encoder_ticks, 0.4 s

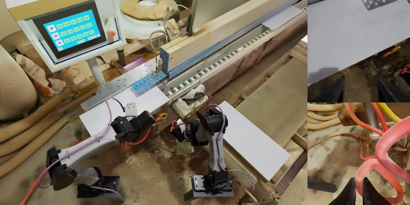R joints 11 134 32 58 -43 -12, 323 -118 56, 38 77 -51, 75 -58 -32, 7. L joints -57 79 76 -63 -38 -61, 253 106 372, 69 8 -72, 19 -98 7, 36. Camera -137 14 1123, 55 -1 -84, -1 -100 0
2178,3573,2412,2706,1563,1916,7,1402,2952,2912,1331,1612,1352,36

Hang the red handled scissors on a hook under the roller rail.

2194,3635,2458,2894,1548,1994,0,1402,2952,2912,1331,1612,1352,36
